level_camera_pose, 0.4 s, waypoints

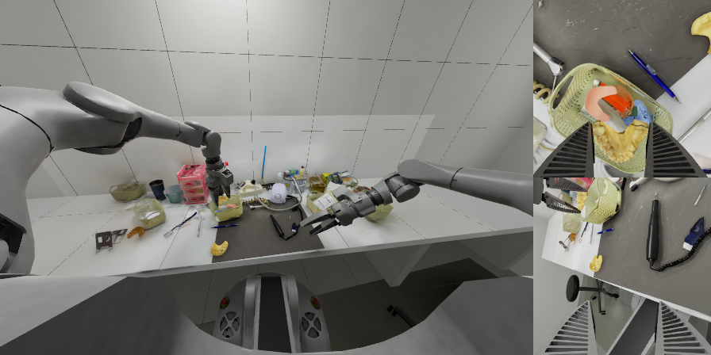R 168 451 428, -81 59 0, 57 78 25, 80. L -230 472 642, 0 99 13, -58 11 -81, 70. Base. Camera 591, 0 47 89, 100 -1 0
R542613357419559500557578525080 L443618410500599513442511419070 B500500500

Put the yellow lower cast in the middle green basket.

R542613357419559500557578525082 L443620410500599513442510419029
